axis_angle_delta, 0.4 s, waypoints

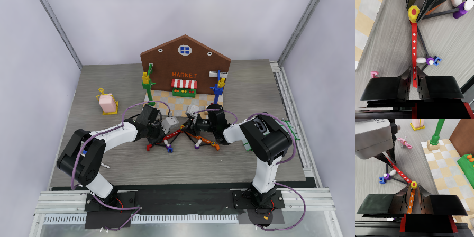R 323 -6 44, 30 90 -33, 95 -32 0, 19. L 270 103 24, 25 -48 -84, -89 -46 0, 12. Camera -162 7 966, 50 1 -87, -1 -100 -2

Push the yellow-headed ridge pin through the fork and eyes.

right position: 0.0 0.0 -0.3; rotation: 0.57 0.13 0.81 0.2; gripper: 0.0
left gripper: 0.0
